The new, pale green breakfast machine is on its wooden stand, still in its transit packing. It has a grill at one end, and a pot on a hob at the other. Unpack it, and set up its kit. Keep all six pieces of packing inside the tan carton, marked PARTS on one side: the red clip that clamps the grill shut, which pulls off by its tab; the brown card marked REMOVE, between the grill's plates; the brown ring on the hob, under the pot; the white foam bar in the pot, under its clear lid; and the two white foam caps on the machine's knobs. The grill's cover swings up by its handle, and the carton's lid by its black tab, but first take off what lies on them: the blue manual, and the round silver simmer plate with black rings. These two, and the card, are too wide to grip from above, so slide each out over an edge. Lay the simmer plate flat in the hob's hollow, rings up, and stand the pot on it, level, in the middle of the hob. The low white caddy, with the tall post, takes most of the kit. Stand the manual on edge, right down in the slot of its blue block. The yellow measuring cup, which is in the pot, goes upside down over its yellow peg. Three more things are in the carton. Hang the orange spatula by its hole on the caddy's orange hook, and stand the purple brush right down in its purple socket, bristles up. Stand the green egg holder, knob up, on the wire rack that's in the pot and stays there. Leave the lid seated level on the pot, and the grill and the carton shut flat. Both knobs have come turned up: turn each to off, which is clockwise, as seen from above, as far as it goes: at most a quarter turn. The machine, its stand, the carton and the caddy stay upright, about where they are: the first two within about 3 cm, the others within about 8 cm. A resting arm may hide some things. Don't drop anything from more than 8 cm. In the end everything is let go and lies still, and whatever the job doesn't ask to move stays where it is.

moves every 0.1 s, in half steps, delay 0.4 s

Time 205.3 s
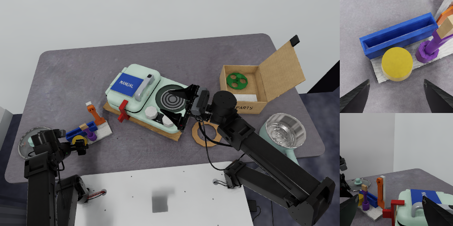C560 R495639340407506535536501593075 L400695323492582556599501514065

R503560510484504458500 L504498498
R505560509484504458495 L504498498
R505556509484504458495
R505554509484504458495
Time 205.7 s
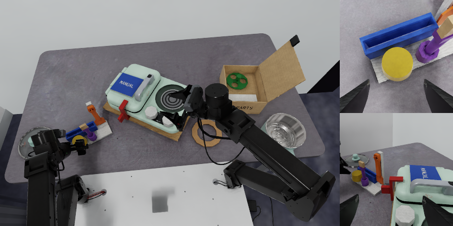C560 R495649342413534535538502593075 L400695323491582556599501514065

R507556511484504458500
R507554509484504458500
R507552509484504458500
R506534505491502473500
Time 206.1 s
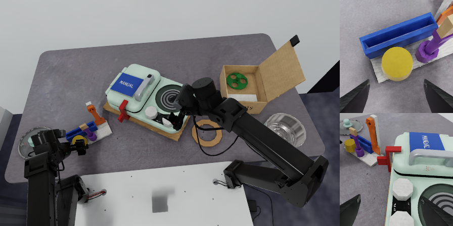C560 R495660345428562531541502591069 L400695323492582556599501514065

R506530505492502477500
R504528504490502477500
R503532506490502475500
R504522502494502483500
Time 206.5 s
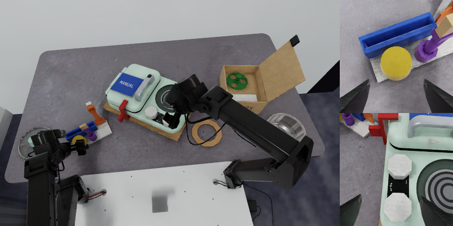C560 R496668346443578526542501591069 L401695323492582556599500514065

R504516502495502487495
R502514502495502487495
R502518502495500485500
R502518502495500485500
